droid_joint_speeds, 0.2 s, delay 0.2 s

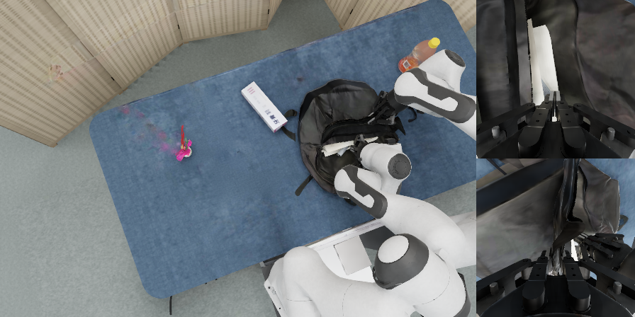R joints 6 3 -9 -141 35 128 36, 430 -188 138, -14 45 -88, -92 27 29, 12. L joints -102 28 44 -144 -30 175 20, 356 -121 54, 34 -4 -94, -93 15 -34, 1. Camera 248 360 1383, 15 -5 -99, -31 -95 0

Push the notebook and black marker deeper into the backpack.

[0.00, 0.00, 0.00, 0.00, 0.00, 0.00, 0.00, 1.00, 0.00, 0.00, 0.00, 0.00, 0.01, 0.01, -0.01, 1.00]
